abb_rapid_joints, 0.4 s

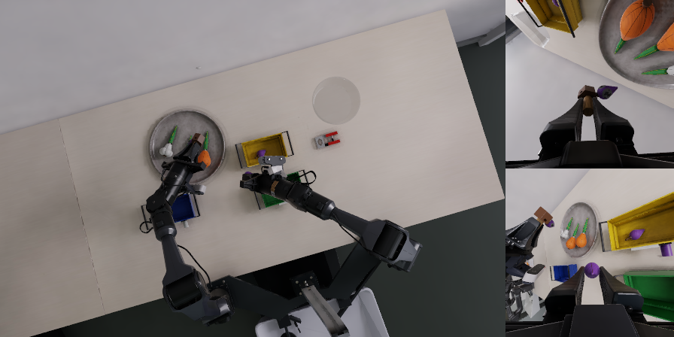R joints 40 116 -86 11 26 56, 362 94 155, 39 53 -75, -17 -77 -62, 26. L joints 9 113 -69 -88 44 -105, 497 235 184, 68 -57 -46, 25 77 -59, 15. Camera 339 94 1481, 4 -1 -100, -28 -96 0
T_ROB_R: MoveAbsJ [39.6,115.7,-86.2,10.7,25.7,56.2], vmax, fine, tool0;
T_ROB_R: g_MoveTo 25.8;
T_ROB_L: MoveAbsJ [8.8,113.0,-69.0,-88.2,43.5,-105.3], vmax, fine, tool0;
T_ROB_L: g_MoveTo 14.9;

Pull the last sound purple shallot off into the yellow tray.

T_ROB_R: MoveAbsJ [35.3,128.9,-105.9,-14.2,51.8,54.1], vmax, fine, tool0;
T_ROB_R: g_MoveTo 19.9;
T_ROB_L: g_MoveTo 0.0;
